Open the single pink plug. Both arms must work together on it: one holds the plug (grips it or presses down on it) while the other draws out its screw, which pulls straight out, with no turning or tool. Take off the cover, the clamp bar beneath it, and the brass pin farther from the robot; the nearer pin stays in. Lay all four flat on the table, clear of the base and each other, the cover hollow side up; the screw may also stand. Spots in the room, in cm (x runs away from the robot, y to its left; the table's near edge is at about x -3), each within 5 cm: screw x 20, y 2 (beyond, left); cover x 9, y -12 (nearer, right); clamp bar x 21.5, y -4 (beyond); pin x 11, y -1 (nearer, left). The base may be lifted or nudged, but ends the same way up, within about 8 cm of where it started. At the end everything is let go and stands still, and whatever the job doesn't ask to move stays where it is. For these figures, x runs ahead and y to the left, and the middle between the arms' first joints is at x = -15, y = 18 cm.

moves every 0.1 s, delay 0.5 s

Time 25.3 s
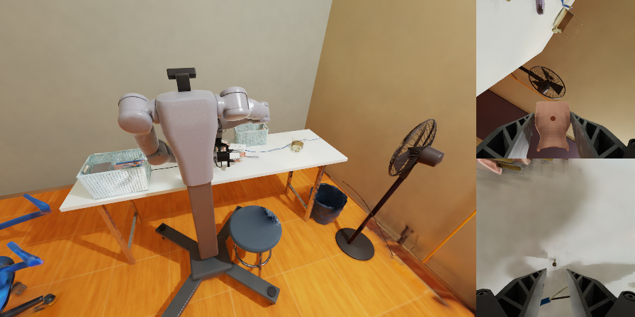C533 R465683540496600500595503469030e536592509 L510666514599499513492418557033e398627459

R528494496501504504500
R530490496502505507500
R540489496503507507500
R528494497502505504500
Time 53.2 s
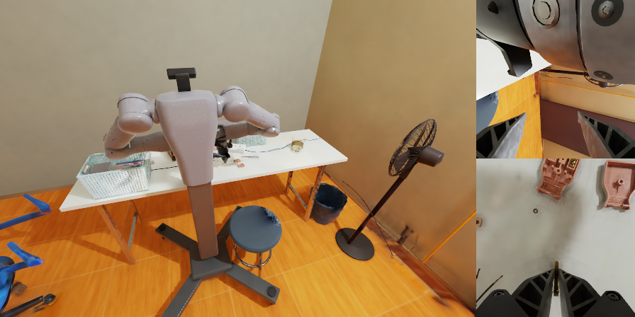C533 R479687519512599508556500417003e544604492 L485649492590543510542410513048e358612449

R501504503
R501504502
R500502501500499499516
R500501500500499499516
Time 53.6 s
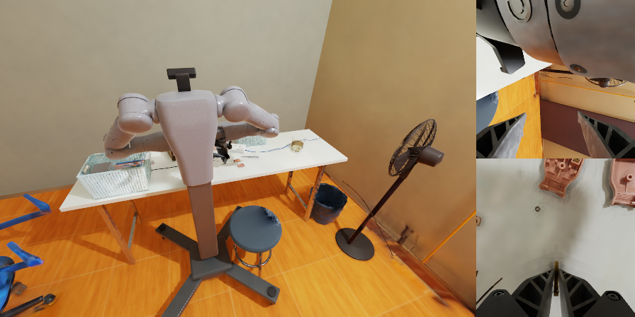C533 R479689518512599508556500417003e544604493 L485649492590543510542410513048e358612449

R499500501501500500511
hold
hold
hold
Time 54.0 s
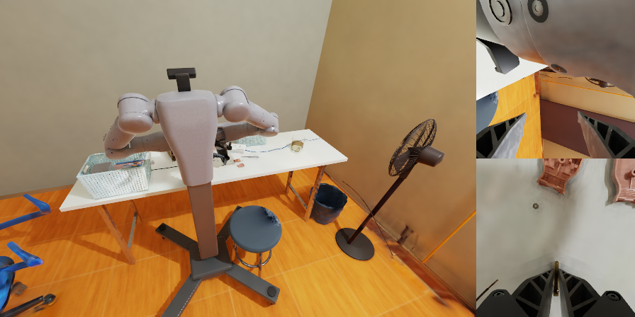C533 R479691518513599508556500417006e543604494 L485649492590543510542410513048e358612449

hold
hold
hold
hold
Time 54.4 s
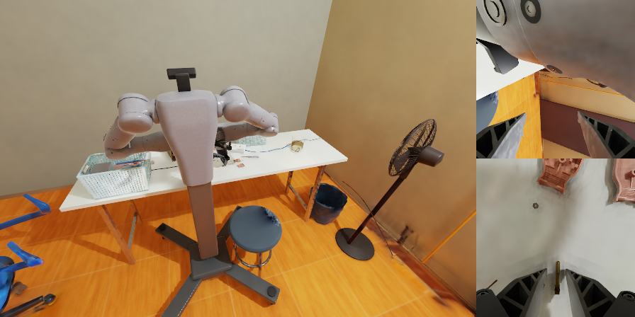C533 R479691519513599509556500417017e543603494 L485649492590543510542410513048e358612449

R500493500
R500486500
R501473505499500502540
R500464510498500504540
R501457516497500506540e513471509
R501454519496500507528e514467509
R503457523498501506516
R502464520499501505506
R502480511
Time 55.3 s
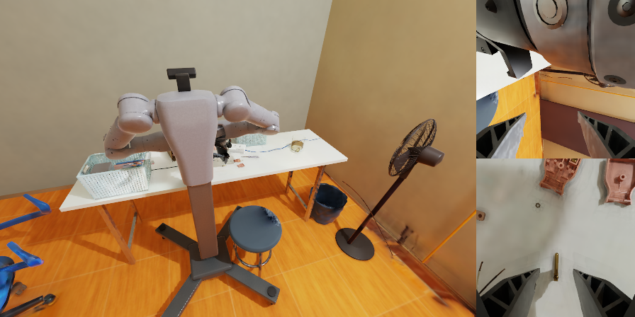C533 R478681519510599506557499418050e546599495 L485649492590543510542410513048e358612449

R502493505
hold
hold
hold
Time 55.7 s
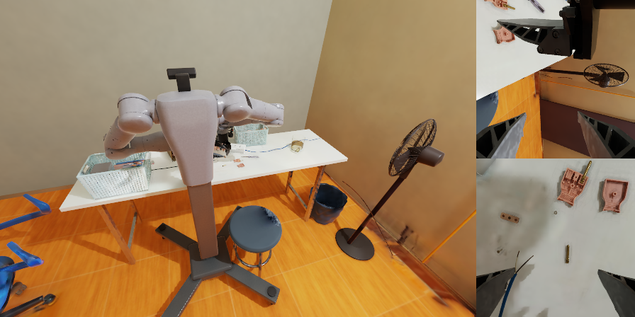C533 R478666524500600500557499418078e550591497 L485649492590543510542410513048e358612449

hold
hold
hold
hold
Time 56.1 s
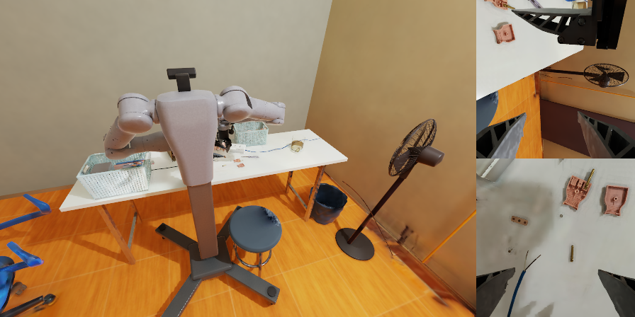C533 R478664526500600500556500417078e550589497 L485649492590543510542410513048e358612449

hold
hold
hold
hold
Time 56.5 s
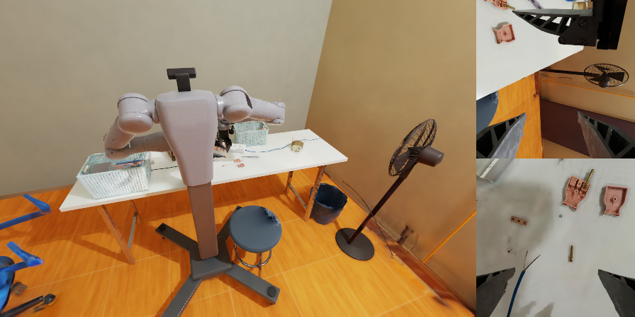C533 R478664526500600500556500417078e551589497 L485649492590543510542410513048e358612449

hold
hold
hold
hold
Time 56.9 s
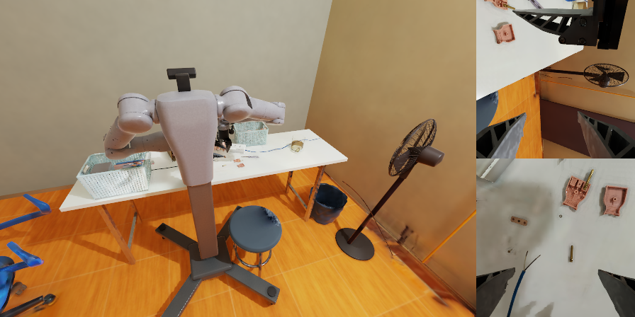C533 R478664526500600500556500417078e551589497 L485649492590543510542410513048e358612449

hold
hold
hold
hold
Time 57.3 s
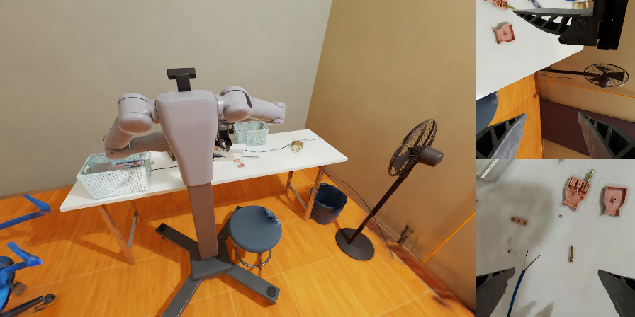C533 R478664526500600500556500417078e551589497 L485649492590543510542410513048e358612449

done
